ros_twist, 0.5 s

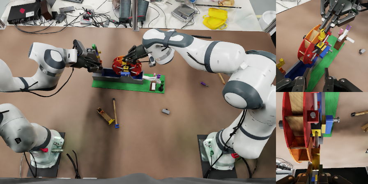R 449 64 265, 6 77 -63, -100 8 1, 15. L 386 213 274, 25 -70 -67, -85 -49 20, 33. Camera -186 -5 1092, 45 -1 -90, 1 -100 2

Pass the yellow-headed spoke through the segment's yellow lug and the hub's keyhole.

right_twist: {linear: {x: -0.002, y: -0.001, z: 0.021}, angular: {x: 0.03, y: 0.00, z: 0.00}}
right_gripper: {position: 0.041}
left_twist: {linear: {x: 0.009, y: -0.019, z: 0.046}, angular: {x: 0.10, y: 0.05, z: 0.01}}
left_gripper: {position: 0.033}
